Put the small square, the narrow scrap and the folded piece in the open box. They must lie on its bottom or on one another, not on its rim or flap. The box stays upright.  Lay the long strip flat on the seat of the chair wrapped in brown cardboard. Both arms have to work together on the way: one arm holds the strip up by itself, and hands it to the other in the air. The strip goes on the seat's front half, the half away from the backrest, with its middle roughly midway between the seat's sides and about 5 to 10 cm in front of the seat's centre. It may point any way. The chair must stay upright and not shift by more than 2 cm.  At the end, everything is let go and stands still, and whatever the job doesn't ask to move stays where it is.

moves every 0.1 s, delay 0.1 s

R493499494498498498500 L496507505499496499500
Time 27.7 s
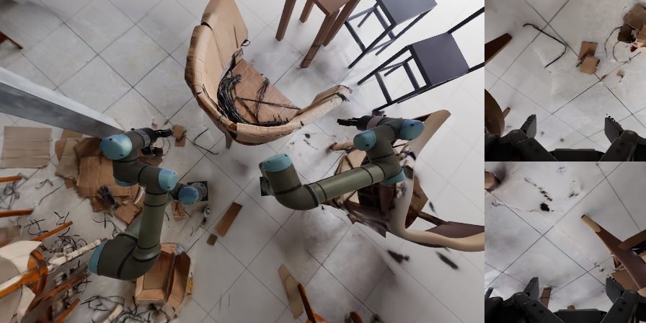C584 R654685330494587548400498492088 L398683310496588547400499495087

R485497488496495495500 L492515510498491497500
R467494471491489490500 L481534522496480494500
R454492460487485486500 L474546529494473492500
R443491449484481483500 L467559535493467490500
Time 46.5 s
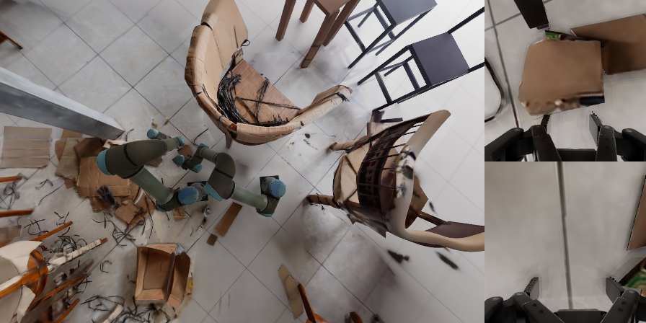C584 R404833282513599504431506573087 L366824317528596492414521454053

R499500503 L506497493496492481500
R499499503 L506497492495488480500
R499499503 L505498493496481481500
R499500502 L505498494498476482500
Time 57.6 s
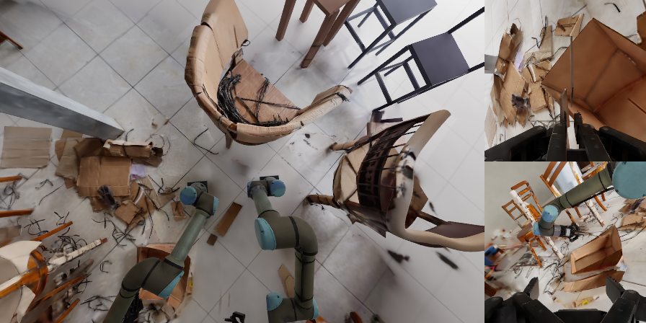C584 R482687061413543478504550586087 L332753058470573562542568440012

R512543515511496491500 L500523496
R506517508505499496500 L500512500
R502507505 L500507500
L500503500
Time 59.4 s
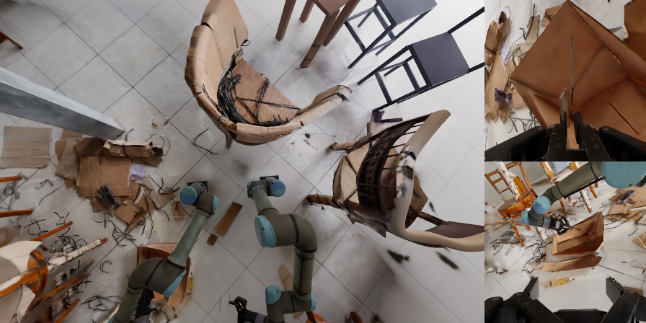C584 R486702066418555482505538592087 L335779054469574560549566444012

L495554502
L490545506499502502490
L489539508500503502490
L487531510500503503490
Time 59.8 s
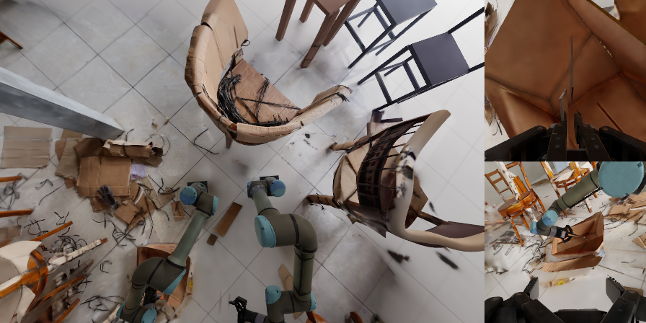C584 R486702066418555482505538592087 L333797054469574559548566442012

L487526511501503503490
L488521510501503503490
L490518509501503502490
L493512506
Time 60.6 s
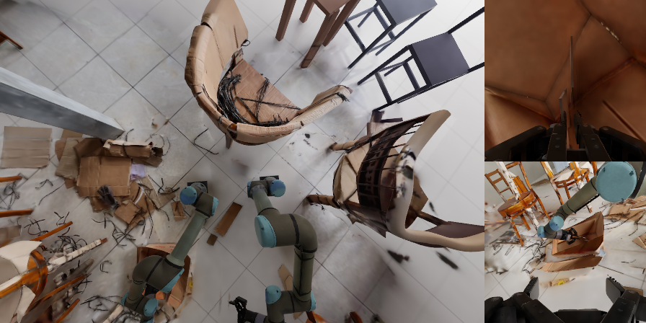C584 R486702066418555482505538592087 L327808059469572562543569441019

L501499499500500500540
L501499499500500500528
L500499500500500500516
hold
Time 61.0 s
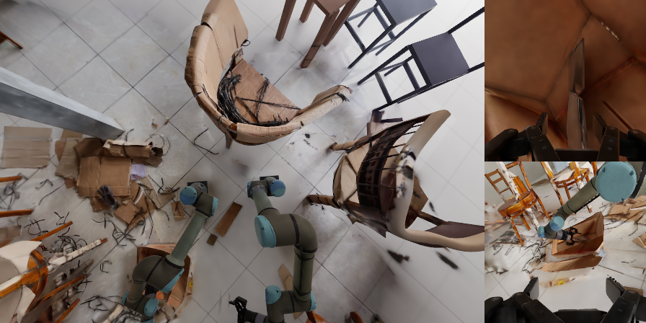C584 R486702066418555482505538592087 L327808059469572562542569441064

hold
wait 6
L501504499
L502508499
L504517497
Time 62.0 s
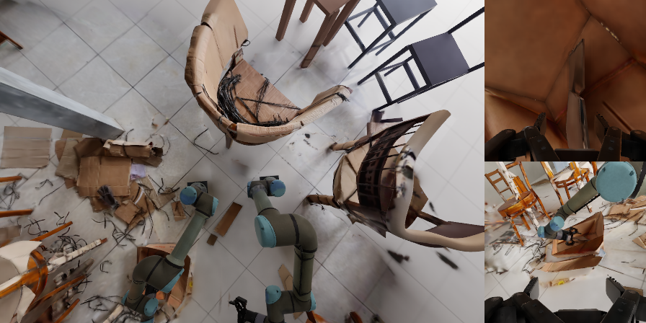C584 R486702066418555482505538592087 L327809059469573561543568441065

L506524497499500499500
L507526494496500497500
L507525493494500495500
L508523492492500493500
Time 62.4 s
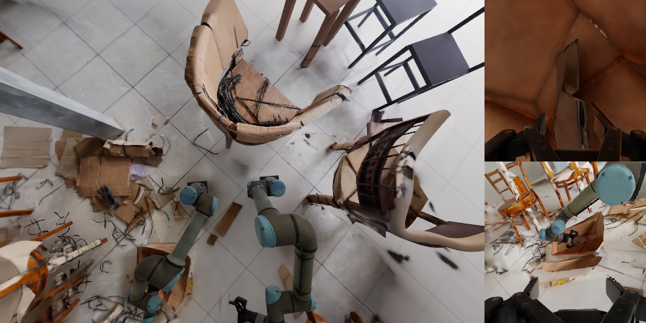C584 R486702066418555482505538592087 L329815057470575559544566439065

L507520491490500492500
L508513490492500494500
L507505488494500496500
L507501490
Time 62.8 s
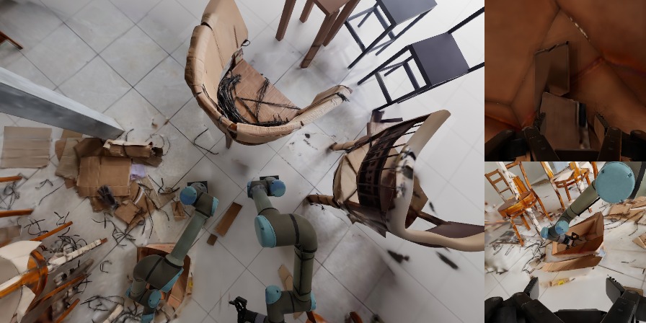C584 R486702066418555482505538592087 L331821054477583551549555432065

L507503493
L504502496
L502503499
L501503500
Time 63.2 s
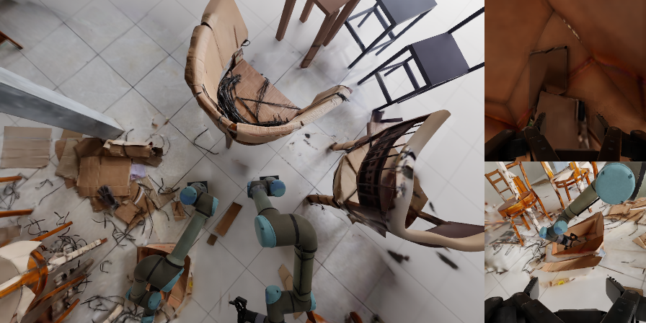C584 R486702066418555482505538592087 L333821051478584549549553431065

L501503500
L501502500
hold
hold
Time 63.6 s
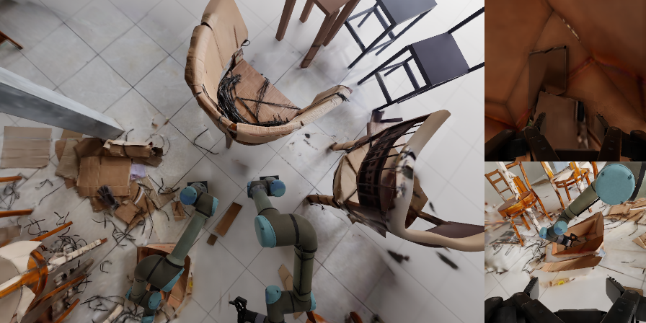C584 R486702066418555482505538592087 L333822051478584549549553431065

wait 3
L501491499
L502481498
L506456496
L508437494
L518424495496499499500
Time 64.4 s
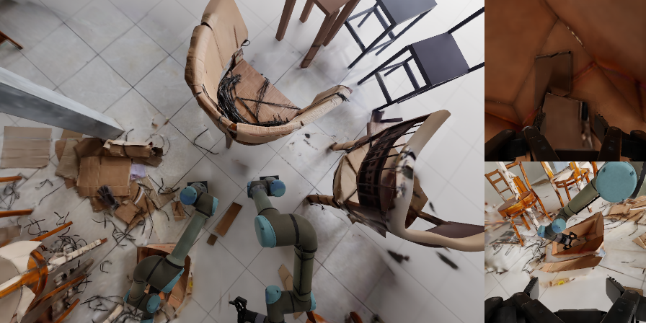C584 R486702066418555482505538592087 L335813051478584550550554432065

L526425498493498498500
L542434502490495496500
L553446504489494495500
L566469510489491494522
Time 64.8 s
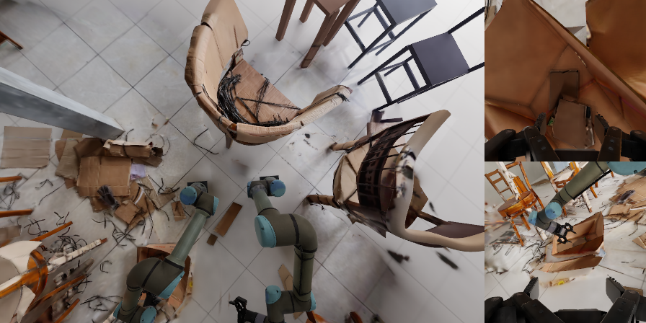C584 R486702066418555482505538592087 L346789051479588542554546429065

L571484513490490494522
L575504519491489494520
L574512521492490494508
L572522525492490494500
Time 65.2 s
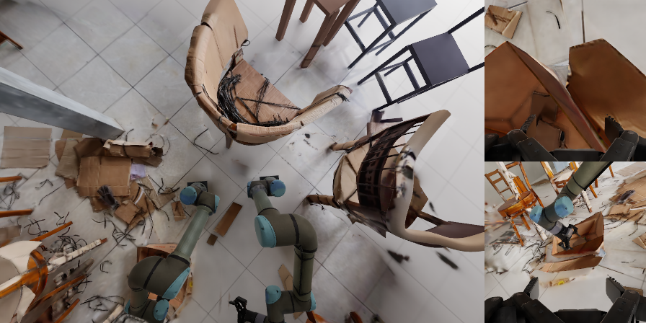C584 R486702066418555482505538592087 L372786057482594529565533432088

L569525526493491494500
L567530530493491494500
L565531532493492494500
L563533535492492495500
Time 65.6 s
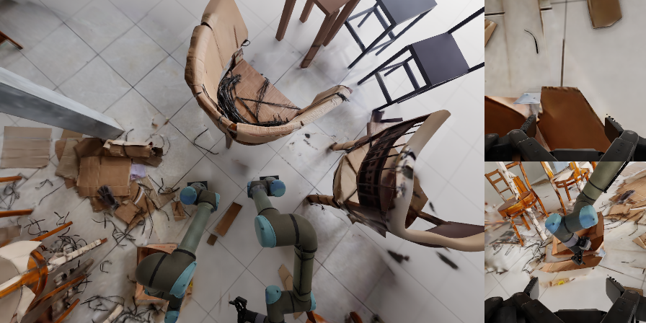C584 R486702066418555482505538592087 L397797067487597520575522438088

L562533535493492495500
L561533537493491494500
L560533538493491493500
L557531538492491494500
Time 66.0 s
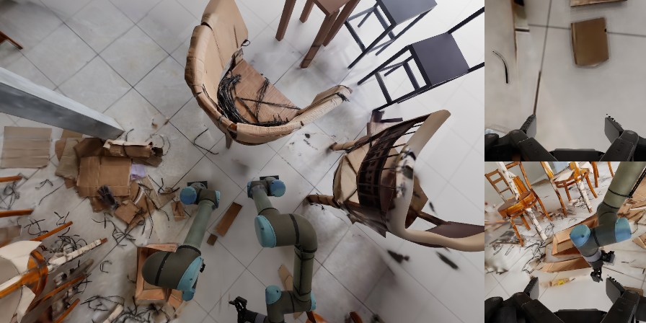C584 R486702066418555482505538592087 L420809080493599510582512444087

L554529537492491494500
L540521529494492496500
L528514522496495496500
L512505509498498499500
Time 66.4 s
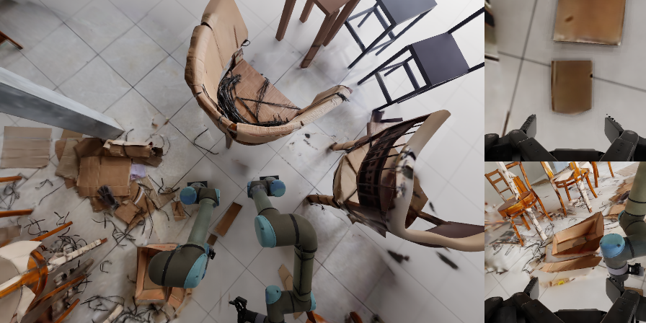C584 R486702066418555482505538592087 L438819093499600501588501453087

L505503504
hold
L499499498
L500499498
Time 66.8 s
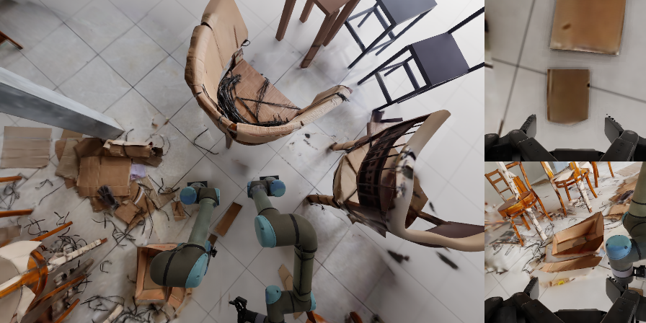C584 R486702066418555482505538592087 L440820095500600500589500454087

L500499498
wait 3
L501504503
L502508506
L505519514
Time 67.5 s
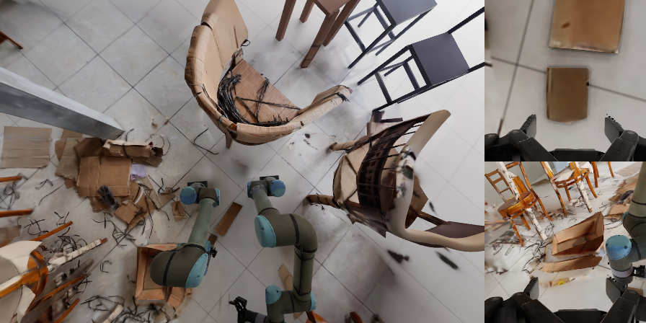C584 R486702066418555482505538592087 L440821095500600500589500453087

L507525518501501500500
L507527517
L505523512
L502516506
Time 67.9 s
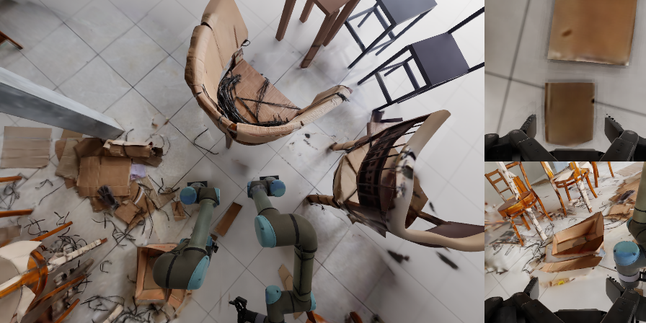C584 R486702066418555482505538592087 L442829100500600500588500453087

L501510504
L500504501500500500472
L500502501500500500472
L500501501500500500474
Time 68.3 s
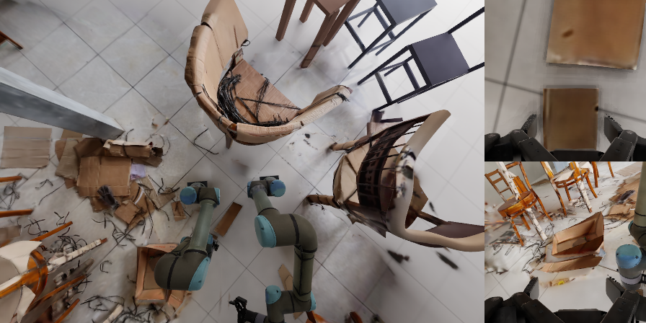C584 R486702066418555482505538592087 L442832101500600500588500453086

L500501501500500500490
L501501501500500500492
L501501501501500500492
L500501501501500499492
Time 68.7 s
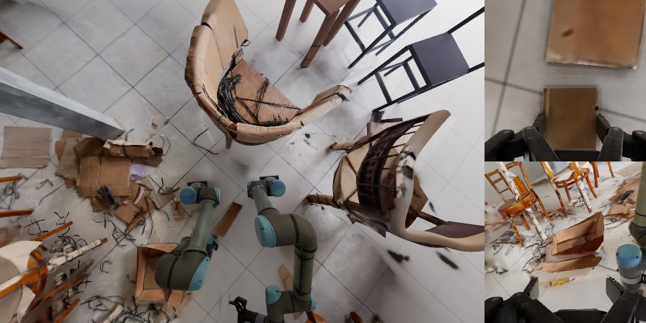C584 R486702066418555482505538592087 L442832101500600500588500453068

hold
hold
hold
hold
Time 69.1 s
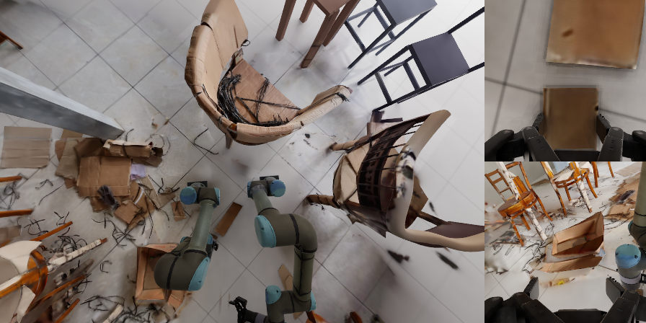C584 R486702066418555482505538592087 L442832101500600500588500453068

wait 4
L500496501
L500492501
L497478498500501500490
L493466493
L480452484499505500490
L470447478500507500490
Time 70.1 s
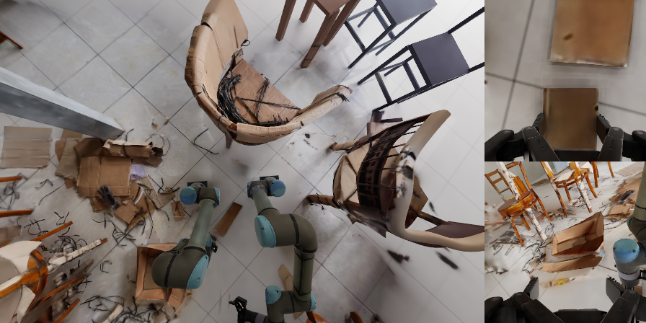C584 R486702066418555482505538592087 L441824100500600501588500452068

L456445471500510501490
L450447469500510501490
L442450469499512500490
L439451471499513500490
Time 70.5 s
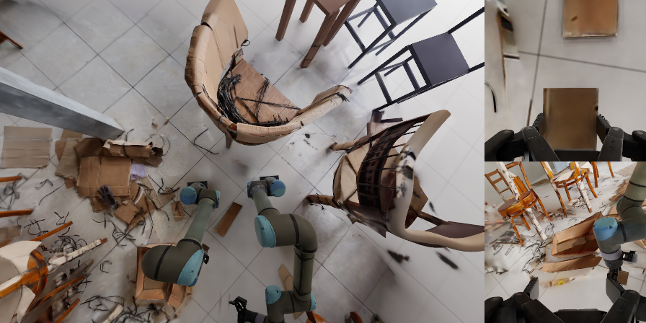C584 R486702066418555482505538592087 L428807092500600501582501443068

L436454475499513500490
L435455476500513500490
L432459479500513500490
L431461480500513500490
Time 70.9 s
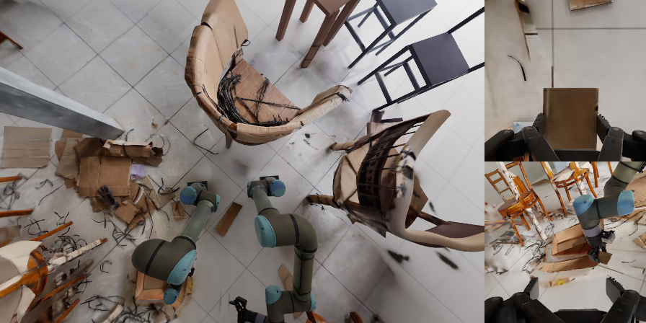C584 R486702066418555482505538592087 L403789081500600501571500429068

L427469484499513500490
L425474485499514500490
L422487487499514500490
L422496488500514500490
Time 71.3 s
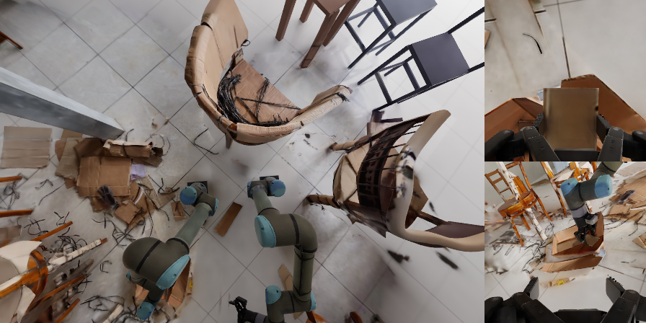C584 R486702066418555482505538592087 L376778075500600500558500418068

L423512490500512500490
L425521491500512500490
L433539493500510500490
L439549493500509500490
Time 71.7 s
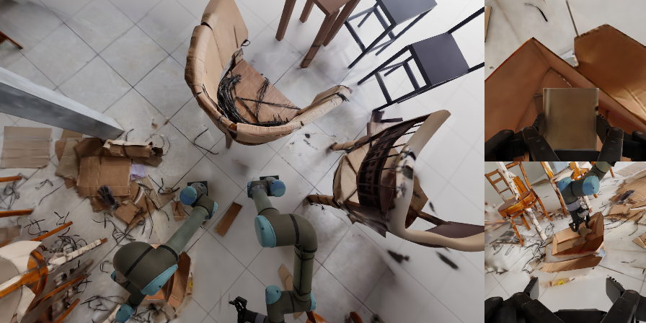C584 R486702066418555482505538592087 L349783071500600500545500411068

L456562495500505500490
L467567496500504500490
L484568499
L491564499
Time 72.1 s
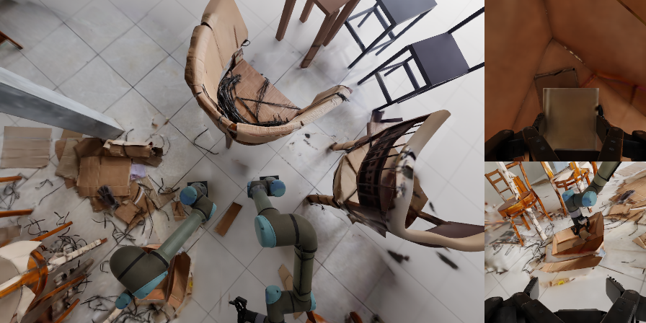C584 R486702066418555482505538592087 L333804069500600500538500408068

L498553500
L499545501
L499527500
L500518500
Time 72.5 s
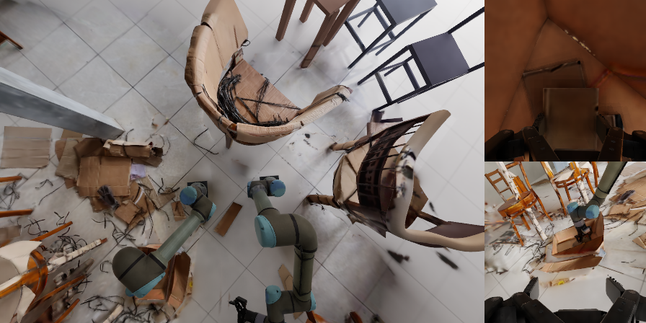C584 R486702066418555482505538592087 L332823069500600500538500407068

L499506500
L500503500
hold
hold
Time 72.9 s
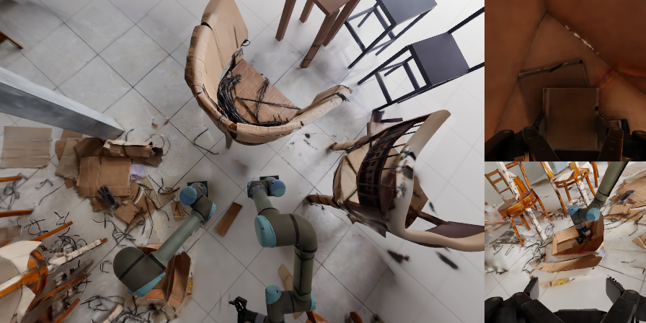C584 R486702066418555482505538592087 L332826069500600500538500407068

L499500500500500500520
L500500500500500500520
L500500500500500500520
L500500500500500500509
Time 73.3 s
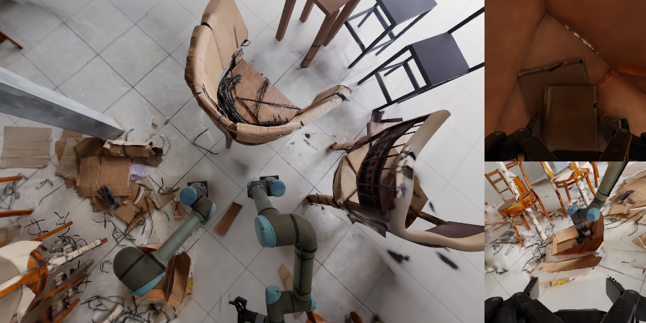C584 R486702066418555482505538592087 L332826069500600500538500407079

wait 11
L500491500
L500482500
L499458501
L499441501
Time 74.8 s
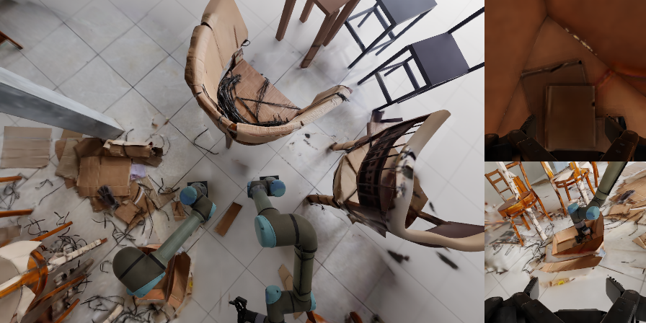C584 R486702066418555482505538592087 L332822070500600500538500407088

L498427509500504500500
L498426516500507500500
L497428530499512501500
L498432538498514501500
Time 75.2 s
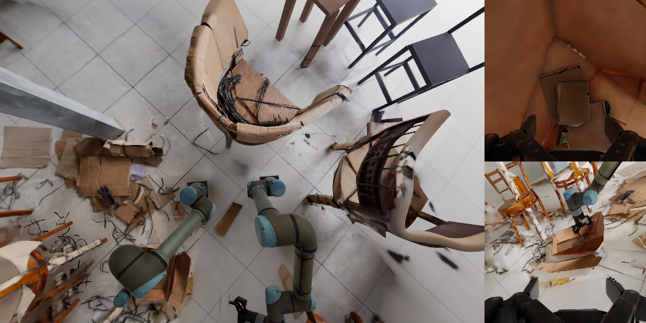C584 R486702066418555482505538592087 L332798073500600500532500405088

L498442552498518501500
L499448558498520500500
L500465567499522500500
L500475571499523500500
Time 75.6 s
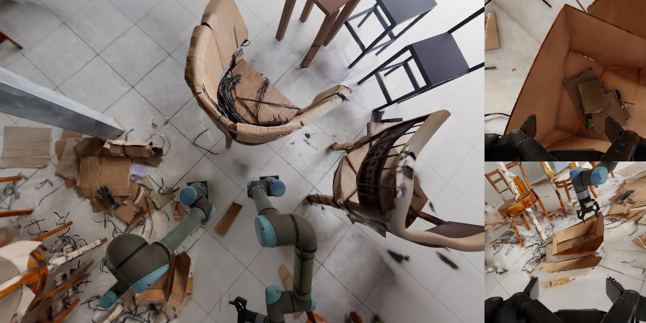C584 R486702066418555482505538592087 L331778092499600498511498401088

L501494575499524500500
L501503576499524501500
L505519573499524500500
L505525571499523500500
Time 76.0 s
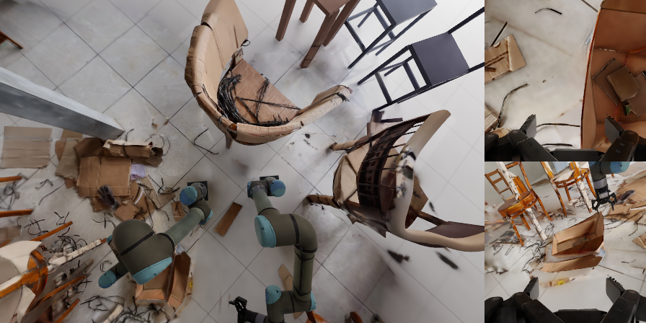C584 R486702066418555482505538592087 L332776119499600498481497402088

L508535568500522499500
L509539565500521500500
L512545562500521500500
L514547561500522500500
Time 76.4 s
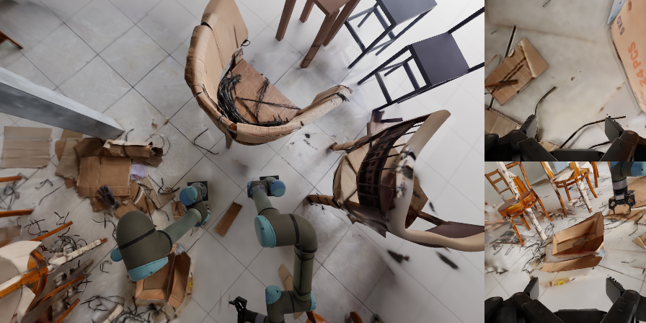C584 R486702066418555482505538592087 L335788143498600498455497411088

L517549561500523499500
L519548560500524499500
L523545561500526499500
L525542561499529499500
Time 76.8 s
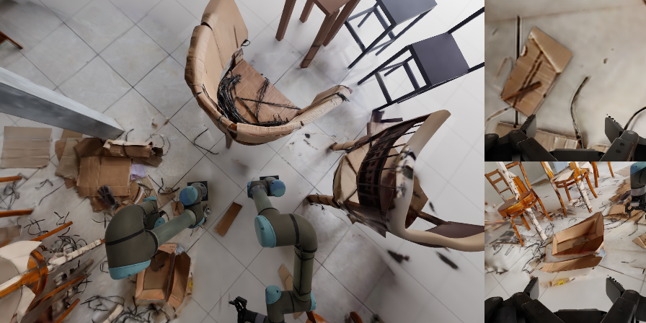C584 R486702066418555482505538592087 L341806165498600498431498427088

L528534560500531498500
L529528557501532498500
L524516542502525499500
L519510529501518499500
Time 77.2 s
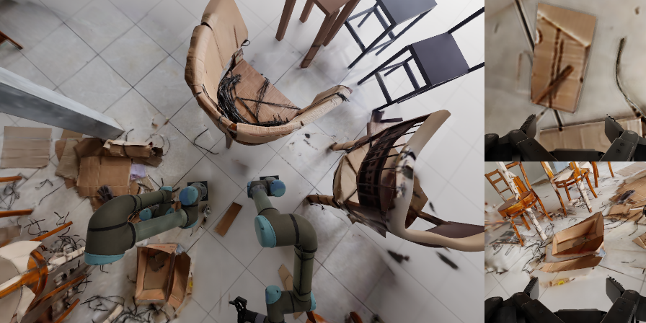C584 R486702066418555482505538592087 L350818186500600499409499458088

L508503512501508500500
L504502506500504499500
hold
hold
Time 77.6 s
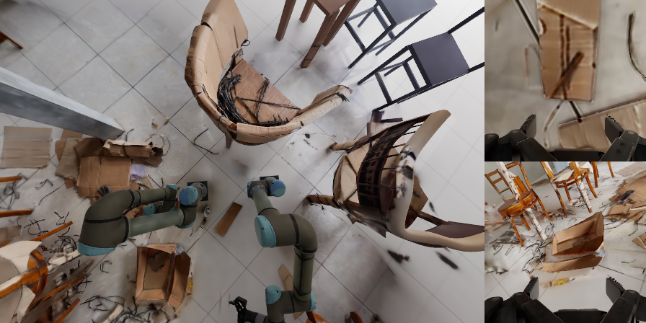C584 R486702066418555482505538592087 L354819192500600500405500469088

hold
hold
L499504498500497501500
L499509495500494501500
L499521491500487500500
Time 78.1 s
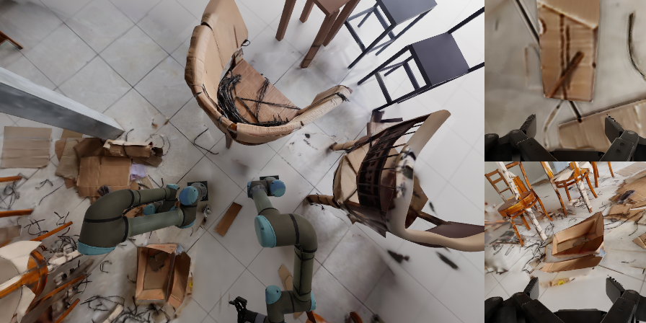C584 R486702066418555482505538592087 L354820191500600500406500467088

L499528488500482499500
L500530489500483499500
L501526492500487500500
L502518496500495500500
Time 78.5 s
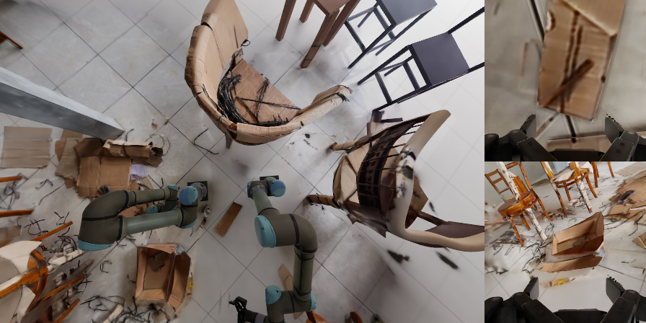C584 R486702066418555482505538592087 L353829188500600500414500450088

L504512498500500500500
L505505499500506500500
L506503499500509500500
L506501497500512500500
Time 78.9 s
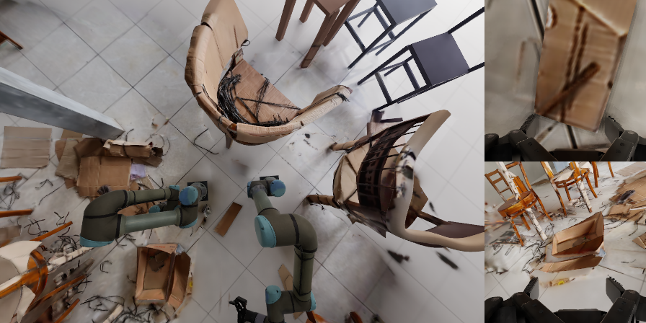C584 R486702066418555482505538592087 L354833187500600500413500450088

L506500496500514500500
L504500496500512500500
L503500497500509499500
L502501499500504499486
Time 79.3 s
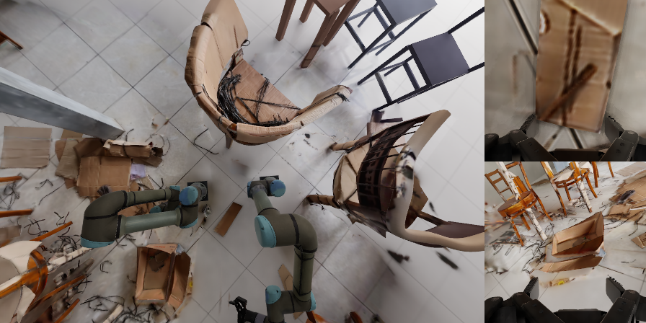C584 R486702066418555482505538592087 L356833186499600500407500464088

L501500500500501500486
L500500500500500500488
L501500500500500500491
L501501500500500499491
